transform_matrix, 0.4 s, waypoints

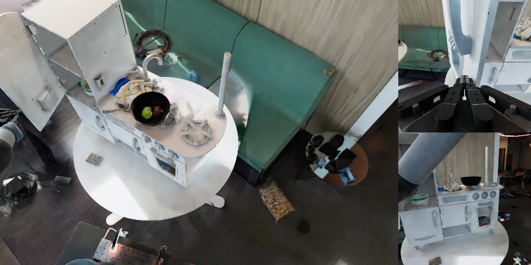R 472 664 500, 86 -24 -45, -27 -96 1, 1. Camera 52 -321 1535, 49 18 -85, 35 -94 0
matrix: 0.441 -0.266 0.857 0.472 -0.112 -0.964 -0.241 0.664 0.891 0.010 -0.455 0.500; gripper: 0.001

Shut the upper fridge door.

matrix: 0.439 -0.276 0.855 0.475 -0.123 -0.961 -0.248 0.640 0.890 0.004 -0.456 0.506; gripper: 0.000
